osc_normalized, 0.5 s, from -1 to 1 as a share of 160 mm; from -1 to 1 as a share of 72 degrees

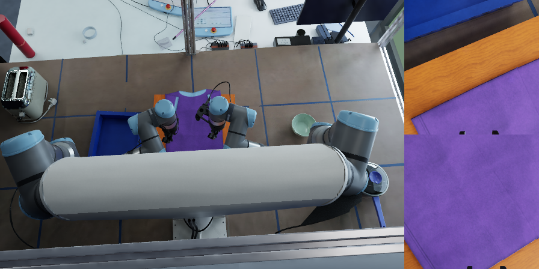R 368 -111 194, 0 0 -100, 82 -57 1, 34. L 367 110 192, -1 1 -100, 89 -46 -1, 34. Camera -192 -11 1624, 36 -2 -93, -7 -100 -1

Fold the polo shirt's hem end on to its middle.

[-0.367, 0.000, -0.036, -0.001, 0.001, 0.324, 0.23, -0.375, 0.022, -0.031, 0.003, 0.000, 0.225, 0.23]
